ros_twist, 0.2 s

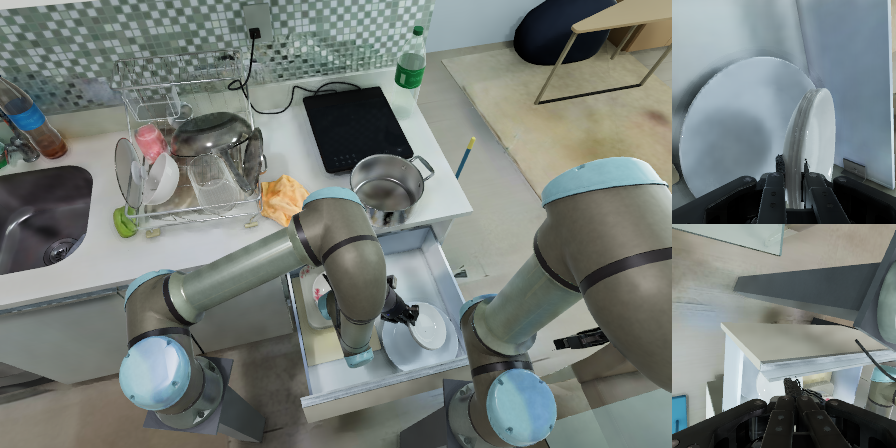R 174 -523 43, -2 53 -85, -38 78 50, 0. L 299 -224 -249, -7 -58 -81, 2 -81 58, 13. Camera -130 3 949, 55 3 -84, 8 -100 2

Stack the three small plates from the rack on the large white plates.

right_twist: {linear: {x: 0.000, y: 0.000, z: 0.000}, angular: {x: 0.00, y: 0.00, z: 0.00}}
right_gripper: {position: 0.000}
left_twist: {linear: {x: -0.032, y: 0.059, z: -0.102}, angular: {x: -0.09, y: -0.05, z: -0.19}}
left_gripper: {position: 0.000}
